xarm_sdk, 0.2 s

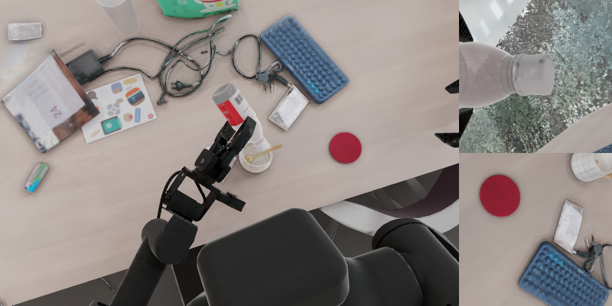R 256 -506 217, 34 48 -81, 82 -57 0, 108. L 369 -85 208, 60 -79 13, 48 23 -85, 62. Camera 148 22 1062, 18 -6 -98, -29 -96 0
right.set_servo_cartesian([256.3, -506.3, 217.1, 179.7, -35.9, 55.5])
right.set_gripper_position(850)
left.set_servo_cartesian([369.3, -84.9, 208.4, -81.1, 31.1, -138.2])
left.set_gripper_position(485)

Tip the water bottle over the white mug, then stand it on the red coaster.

right.set_servo_cartesian([256.4, -506.3, 217.2, 179.8, -35.9, 55.4])
left.set_servo_cartesian([370.0, -85.4, 211.1, -82.2, 28.7, -139.0])
left.set_gripper_position(159)
